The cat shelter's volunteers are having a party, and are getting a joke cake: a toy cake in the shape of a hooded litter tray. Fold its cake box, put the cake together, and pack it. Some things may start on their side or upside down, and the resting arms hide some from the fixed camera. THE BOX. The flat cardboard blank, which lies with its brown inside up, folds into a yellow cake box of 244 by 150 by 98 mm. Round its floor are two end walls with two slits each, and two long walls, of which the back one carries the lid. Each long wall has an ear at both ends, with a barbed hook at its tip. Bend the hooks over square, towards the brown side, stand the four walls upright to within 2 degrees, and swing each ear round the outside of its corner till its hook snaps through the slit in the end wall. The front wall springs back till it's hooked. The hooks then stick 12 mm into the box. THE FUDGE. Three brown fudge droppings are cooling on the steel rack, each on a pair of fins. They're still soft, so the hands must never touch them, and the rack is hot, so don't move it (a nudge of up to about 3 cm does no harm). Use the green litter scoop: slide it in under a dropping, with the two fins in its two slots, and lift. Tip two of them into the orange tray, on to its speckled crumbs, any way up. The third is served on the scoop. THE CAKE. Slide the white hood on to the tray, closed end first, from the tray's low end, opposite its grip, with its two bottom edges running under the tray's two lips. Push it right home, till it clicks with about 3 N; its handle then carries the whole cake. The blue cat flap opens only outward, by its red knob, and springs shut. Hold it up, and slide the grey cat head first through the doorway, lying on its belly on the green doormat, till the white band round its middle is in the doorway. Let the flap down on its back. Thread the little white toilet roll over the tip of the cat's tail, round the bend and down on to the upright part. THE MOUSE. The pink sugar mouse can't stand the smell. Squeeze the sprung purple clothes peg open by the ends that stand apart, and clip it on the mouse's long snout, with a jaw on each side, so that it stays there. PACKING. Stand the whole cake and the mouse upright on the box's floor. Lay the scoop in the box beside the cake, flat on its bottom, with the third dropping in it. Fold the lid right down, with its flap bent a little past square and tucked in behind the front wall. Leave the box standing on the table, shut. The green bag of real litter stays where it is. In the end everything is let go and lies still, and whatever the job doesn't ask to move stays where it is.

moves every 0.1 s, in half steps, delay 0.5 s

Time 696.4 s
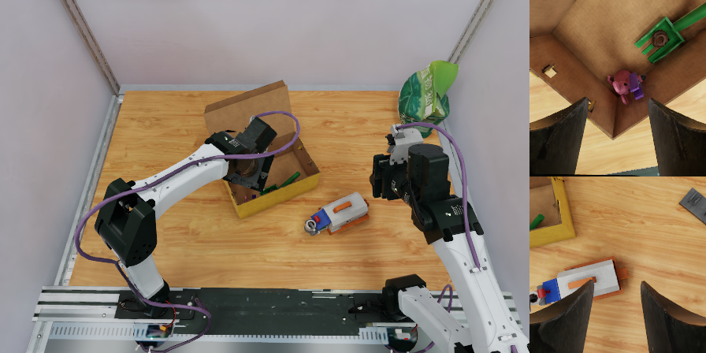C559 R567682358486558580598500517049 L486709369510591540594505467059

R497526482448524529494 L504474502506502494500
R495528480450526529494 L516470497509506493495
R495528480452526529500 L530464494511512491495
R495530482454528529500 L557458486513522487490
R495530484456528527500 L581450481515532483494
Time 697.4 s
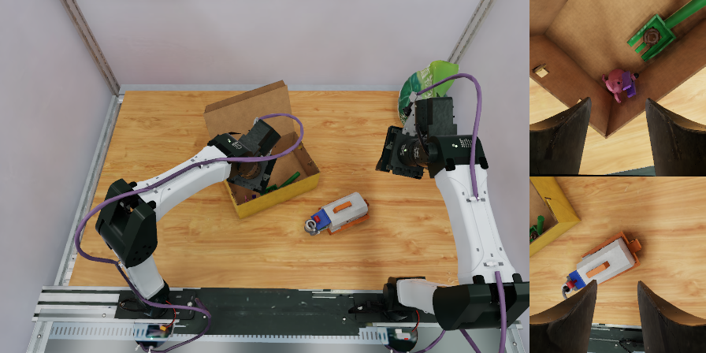C559 R571681363489584552597522486042 L489709367512591541593504463051

R493528488467524520495 L609458487518542475494
R493522488469522518500 L599464490516538477495
R493526488467524518500 L607470489516540477500
R495528488467526520500 L609472487516542477500
R495524488469524518500 L603470489516538477500
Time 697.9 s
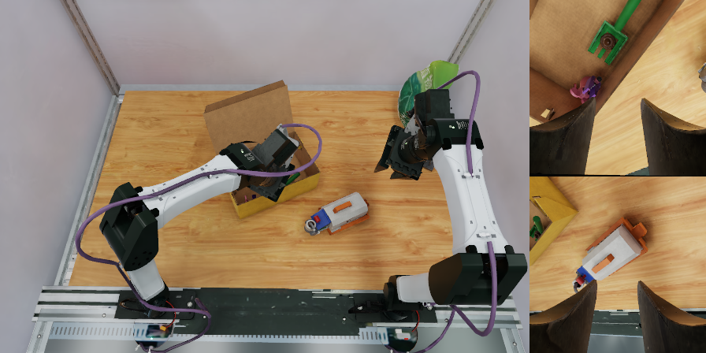C559 R571686363487591538591526469042 L502707362525587542585501447043

R495528488467526518500 L609470485518542475500
R491530487465526518500 L615470485520542473500
R491528487469524518500 L607468489518540473500
R493534488465528518500 L611474485518542473500
R493538486463530520500 L615476483518542471500
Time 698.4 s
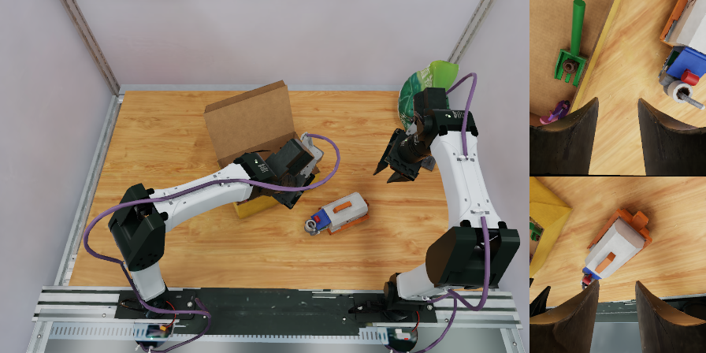C559 R572692364483596524583527451038 L517707357540582540571499430038

R493532484467526518500 L601472489518536473500
R491542483463528518500 L591470490516532475500
R491550481459532519500 L581466493516528477500
R491568481453536521500 L564460500513522479500
R491580481449538521500 L552458501511518481500
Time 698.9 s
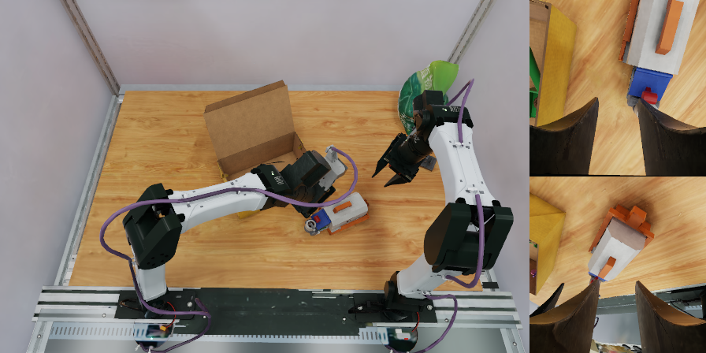C559 R573698365480597513574524438038 L530710354552578535558499418038

R489560481459530517500 L540458501509514483500
R487550485469526514500 L536456502507512482500
R489542485475522512500 L534458502507510484500
R489544485475520512500 L530460500507510486500
R491544483475518512500 L530462500507508486500
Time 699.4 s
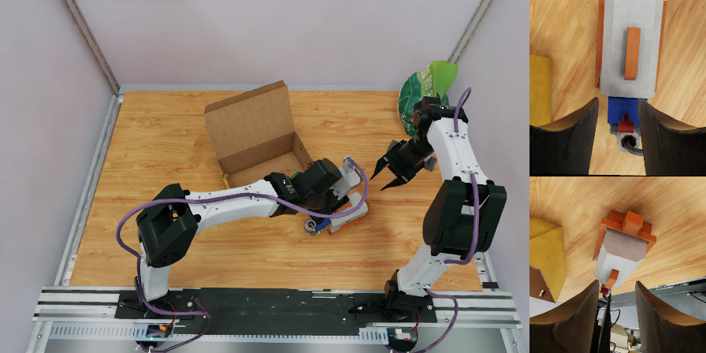C559 R574709366473596498559515421038 L540713352561573531546500411038

R489538483477516513500 L528462500505508486500
R489522481481512511500 L528462500505508486500
R489518481483512509500 L528462500505508486500
R489518481483510509500 L528462500505508486500
R489520479481510509500 L528462500505508486500
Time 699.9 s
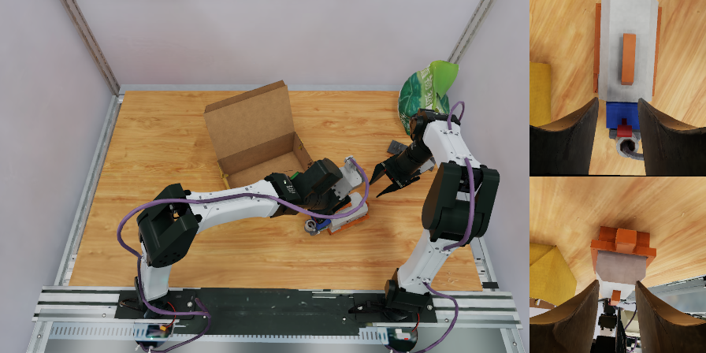C559 R574717366468594491550508414038 L541713352562572531545500411038

R489524479479510509500 L528462500505508486500
R489524477479510511500 L528462500505508486500
R487518477481510509500 L526464502505508488500
R488510475483508509500 L522468501505506490500
R488504475486506507500 L512480499504504494500
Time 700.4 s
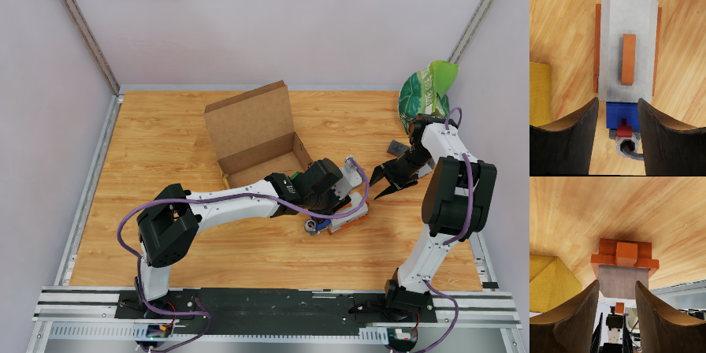C559 R574721367466594489546506411038 L541713352562572531545500411038

R488502475486506507500 L504492498
R488502475486506507500 L502496496
R488502475485504509500 L500496498
R488502475485504509500
R488500475485504509500
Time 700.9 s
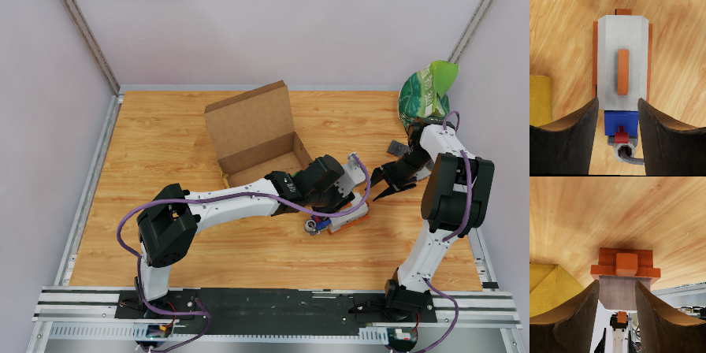C559 R574725367465593487543504410038 L544708352567568531543499410038

R490502475486504507500
R490502473486504507500
R490502473486504507500
R490502473486504507500
R490502473486504507500
R490502473486504507500
R489500477486504507500
R491498481488504505500
R493496486490502503500
R495496488492502503500
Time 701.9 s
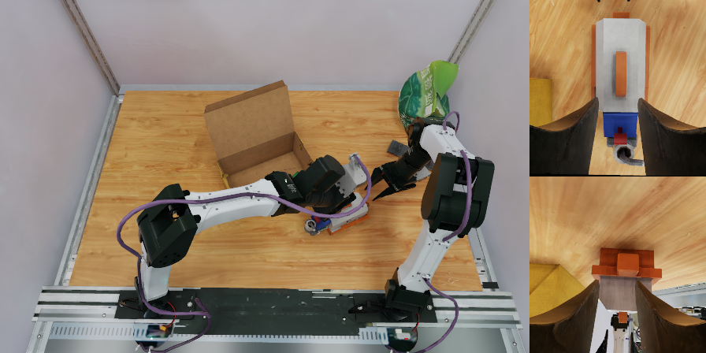C559 R574725367465593487543504410038 L544708352567568531542500409038

R497496488494502504500
R497496490494500504500
R497496490494500502500
R497498490494500502500
R497498490494500502500
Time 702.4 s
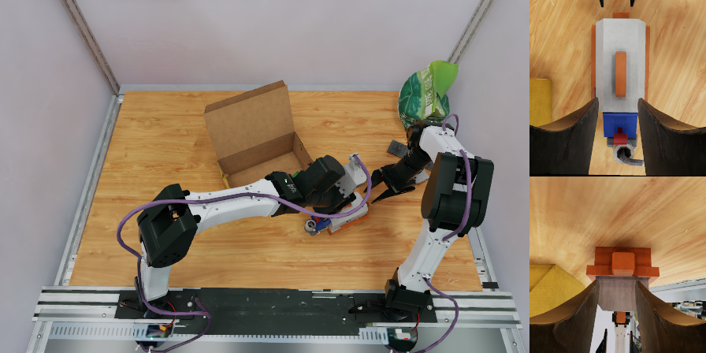C559 R573725366463592485542502409038 L544708352567568531542500409038

R497496490494500502500
R497498490494500502500
R497496490494500502500
R497498490494500502500
R497498490494500502500
R497498490
R497496490
R497498490
R497498492
R497498492
R496498494
R496498494
R496498494
R496498494
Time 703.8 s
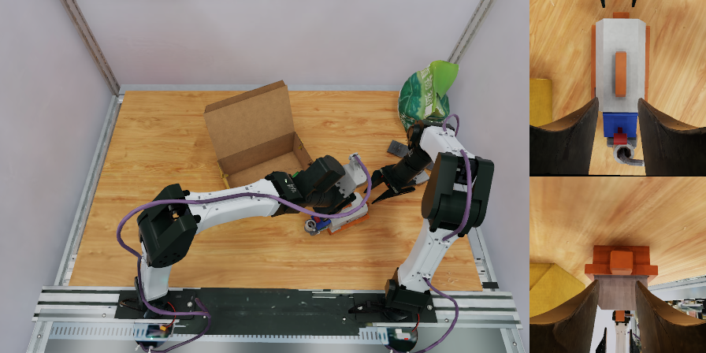C559 R573725365462591484541501409038 L544708352567568531542500409038

R496498494
R496498494
R496498494
R498498496
hold
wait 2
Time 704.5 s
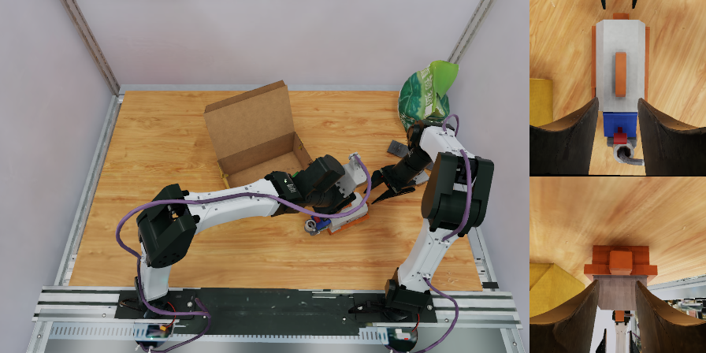C559 R573725365462591483541501409038 L544708352567567531542500409038

hold
R498504500 L504504502
R498510500 L510508503
R496524500 L520516507
R496538500500502500500 L529526510500500498500
R494546502 L539534513
R493546508506502498500 L543542515500498498500
R495534514508500499500 L537540512
R495526516510500499500 L533534512
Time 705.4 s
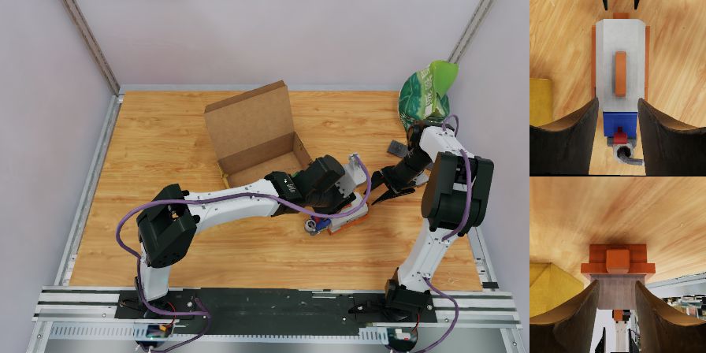C559 R573725364462590482541499409038 L544708352567567531542500409038

R493522516510500499500 L533524512
R493518512508500499500 L531520512
R491514509508498499500 L529524512
R493508512508498499500 L527530512
R491508509508498499500 L527528512
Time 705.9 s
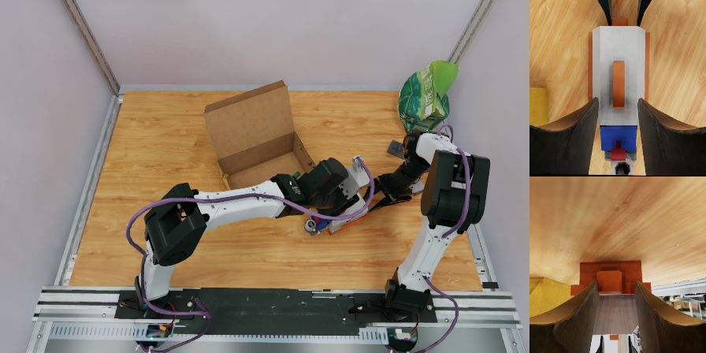C559 R572732362461590479539496408038 L547712353568567531541500409038

R493506510506498498500 L525526512
R493504510506498498500 L521524509
R493502510506498498500 L520520507
R493502510506496498500 L516516507
R493502510506496498500 L514514505
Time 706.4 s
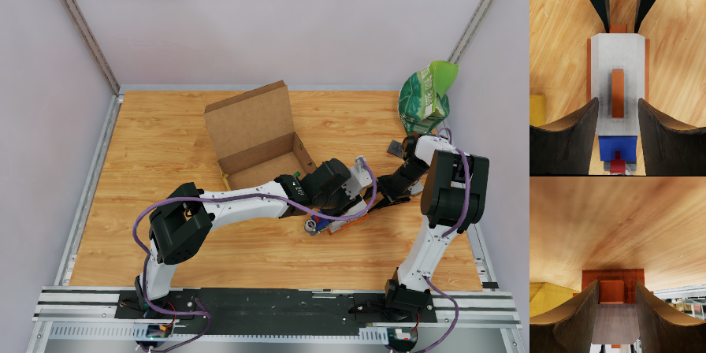C559 R572734362461590481538497408038 L550713354569566531541500409038

R495502510508496499500 L514514505498498500462
R495502510508496499500 L514514505498498500462
R495502510508498499500 L514514505498498502474
R495502510506498498500 L514514505498498502489
R495502510506498498500 L514514505498498502489
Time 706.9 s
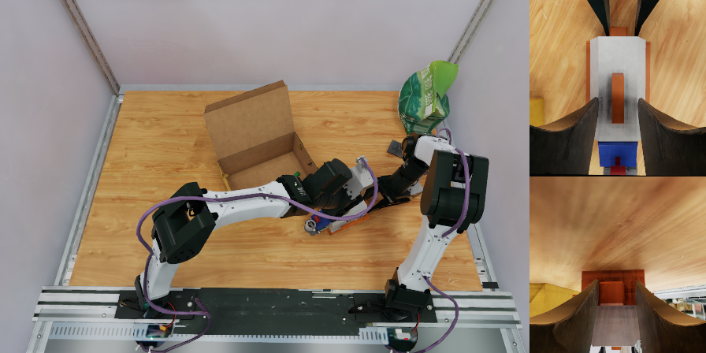C559 R572734362461590481538497408038 L551714354569566531541500409038

R495502510506496498500 L514516505498498502489
R495502510506496498500 L514514505
R495502510508496499500 L514514505
R495502510508496499500 L514516505
R495502510506496498500 L514514505
R495502510506496498500 L514516505
R495502510506496498500 L514516505
R495502510506496498500 L514516505
R495502510508496499500 L514514505
R497502510506498498500 L514516505
R499502510506498498500 L512514503
R500500506 L508514503
R500500506 L508514503
R500500506 L508514503
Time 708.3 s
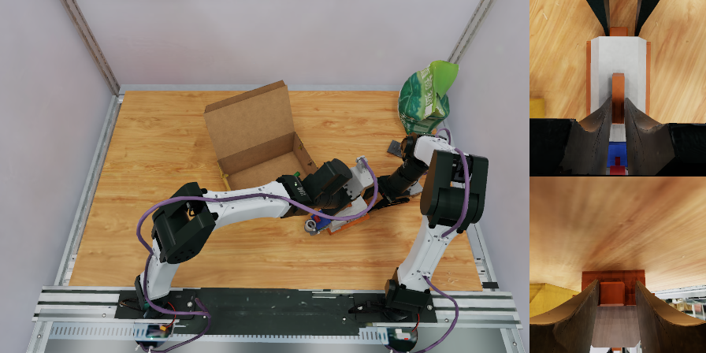C559 R571734362461590481539497408038 L551714354569566531541500409011

R500500506 L508514503
R500500506 L508514503
R500500506 L508514503
R500500504 L504514500
L500514500
L500514498
L498514498
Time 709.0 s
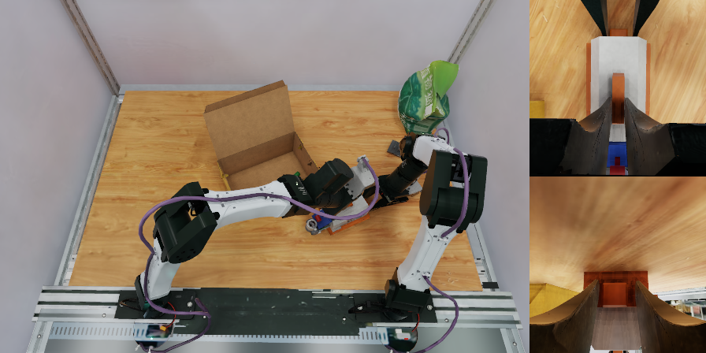C559 R571734362461590482539498408038 L552714355569565531541500409011

L498514498
L498514498
L498514498
L498514498
L498514498
L498514498
R500496498 L500514500
R498496498 L502514500
R494496496 L504512500
R490496495 L508512503
R486496493 L510512503
R483494491 L510512505
R481494489 L510512503
R479492489496502504500 L510514503
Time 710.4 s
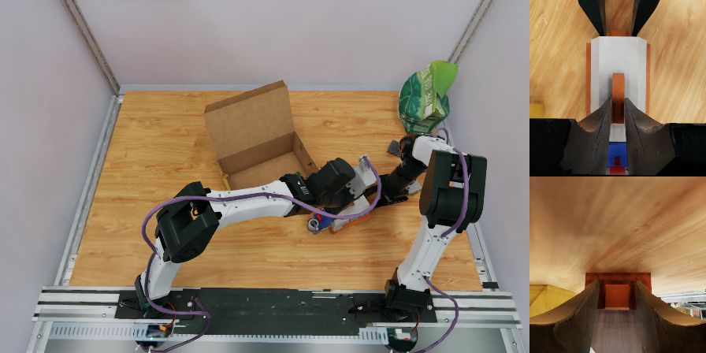C559 R571735363461591483539499408038 L553714355569565532542500409012

R479492489494502506500 L510514503
R479492487493504508500 L510514503
R479492487491504507500 L508514503
R479492487491504507500 L508514503
R479492487491504507500 L508514503
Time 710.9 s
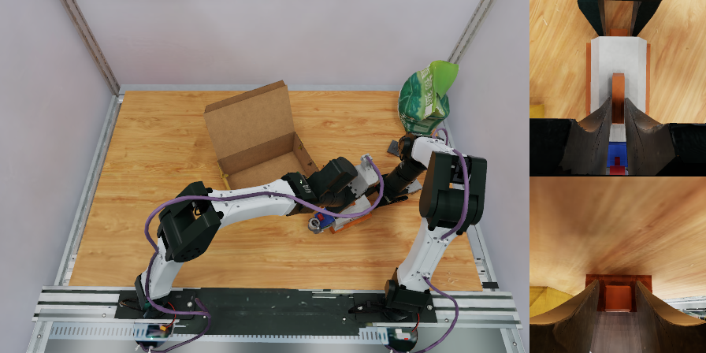C559 R571735364464592485541501409038 L553714355568566531542500409012

R479492487491502507500 L508514503
R479492487491502507500 L508514503
R479492487491502507500 L508514503
R479492487491502507500 L508514503
R479492487491502507500 L508514503
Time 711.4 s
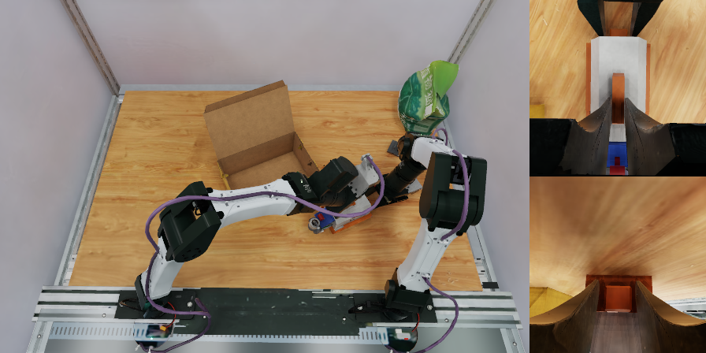C559 R571735364465593486540501409038 L553714355568567531542500409012

R481492487491502507500 L508514503
R481492489491502507500 L508514503
R481492487491502509500 L508514503
R481492487493502510500 L508514503
R481492487493502510500 L508514503
R481492487493502510500 L508514503
R481492487493502510500 L508514503
R481492487493502510500 L508514503
R481492489493502508500 L508514503
R490496493493502508500 L504508502
R500500498493502508500 L500500500
R502498500493502508500
R506498500493502508500
R514492505493502508500
R522488507493502508500
R527474510493502508500 L500498500
R533460512495500508500 L500494500
R535452512498500506500 L500488500
R536454508 L500484500
R540466507 L500480500
R542474509 L500472500
R543480513504498494500 L500462500
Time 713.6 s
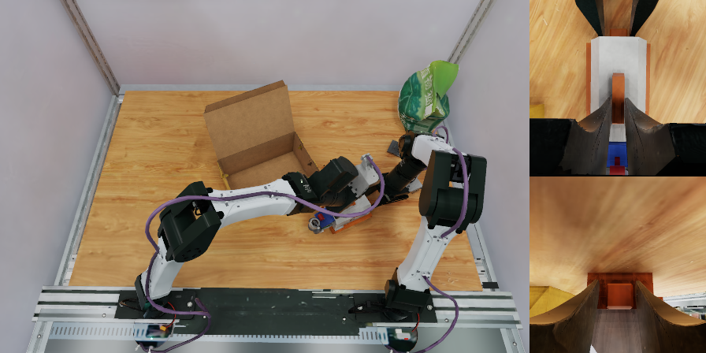C559 R572734364464592484540499408038 L553714355568567531542500409012

R541488513504498494500 L500458500
R539496513506498494500 L500452500
R537500514506498494500 L502452502
R537504514509498493500 L504452502502502494490
R535504516509498493500 L506450502505502492490
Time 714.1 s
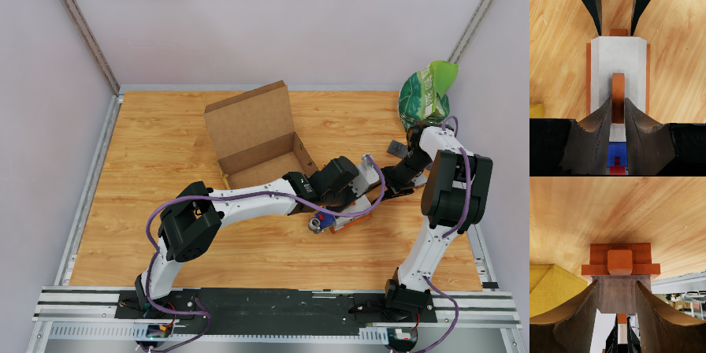C559 R573726365459589481539498408038 L553713355567567531542500409012

R537504516509498493500 L508450505505502490490
R537504516509498493500 L510450505505502490490
R537504516509498493500 L510452507505500490490
R537504516509498493500 L508452507505500490490
R537504516509498493500 L510452507507500488490
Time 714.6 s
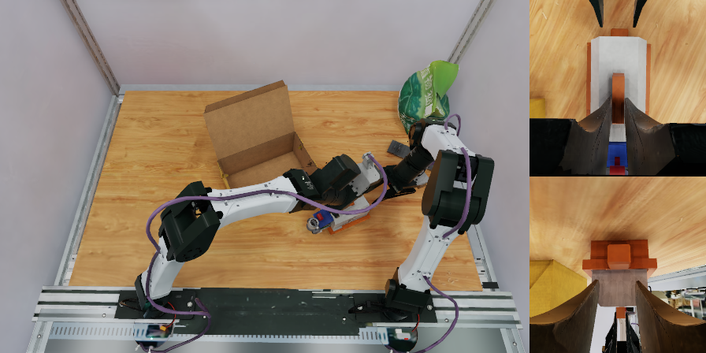C559 R573724364459589480539497408038 L552713355565570530543499410012

R533506514507498492500 L510452507507502488490
R523508510505496492500 L510452507507502488490
R514510503500496494500 L510452507505502488490
R508512503 L510452507507502488490
R508510503 L510452507507502488490
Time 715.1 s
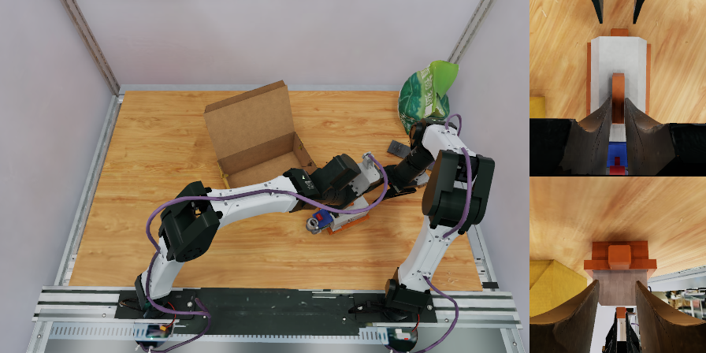C559 R574724365459589482538499408038 L552712355565570530543499410012

R508510503 L510452507507500488490
R506510500 L510452507507500488490
R506510500 L510452507507502488490
R506510500 L510452507507502488490
R506510500 L510452507505502488490
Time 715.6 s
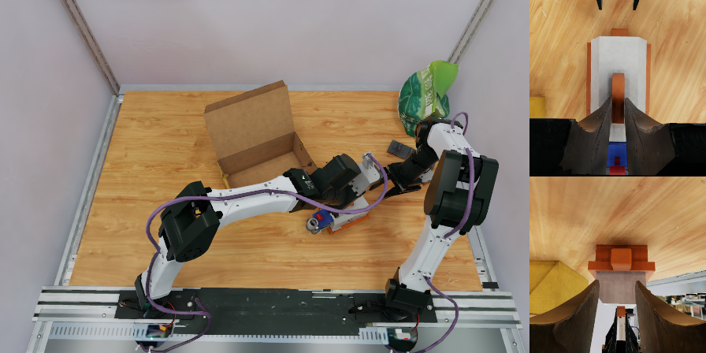C559 R577723366460590483539500408038 L552712355565570530543499410012

R506510500 L510452507507502488490
R506510500 L510452507507502488490
R506510500 L510452507507500488490
R504506500 L510452507507500488490
R502502502 L510452507507502488490
L510452507507502488490
L510452507505502488490
R500500500 L500500500500500500490
hold
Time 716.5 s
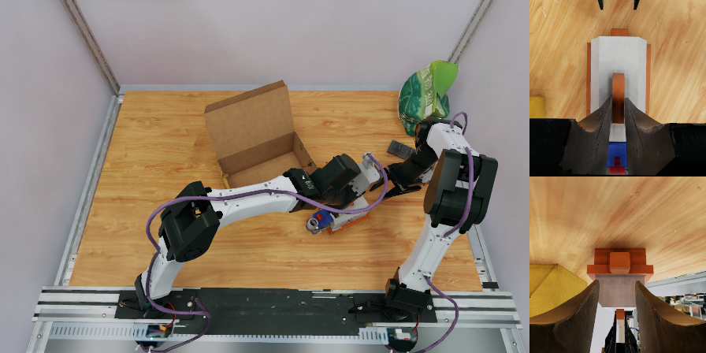C559 R577724366461590482539499408038 L552712355565570530543499410012

hold
L500496500
L500496500
L498492498
L498490498502500496490
L496484498504500494490
L494480496507500490490
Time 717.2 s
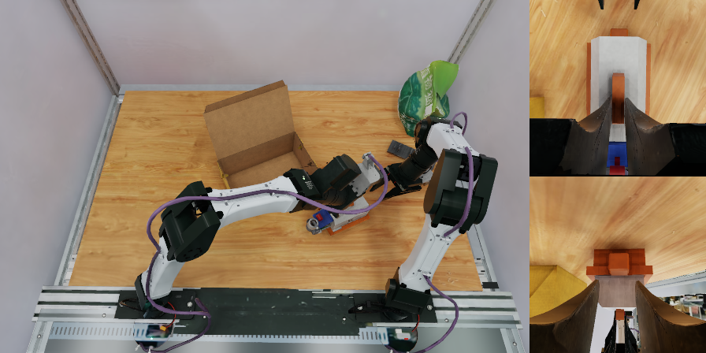C559 R577725366461590482540499408038 L552713355565570530543499410011

L494478496507500490490
L488474493507500490490
L486472495504500494490
L486472495504500494490
L486468495
L486464495
L486456495
L486448495
